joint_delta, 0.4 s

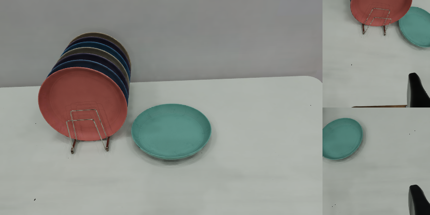R joints 6 20 -31 3 56 12, 150 -267 329, 72 14 -68, 2 -98 -19, 24. L joints -1 15 -31 -15 59 -5, 140 254 337, 74 -24 -63, -4 -95 32, 23. Camera 6 -1 422, 80 3 -60, 1 -100 -4

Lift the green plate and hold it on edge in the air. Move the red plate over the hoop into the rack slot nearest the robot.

R595674457446398709499 L490629471421395426499
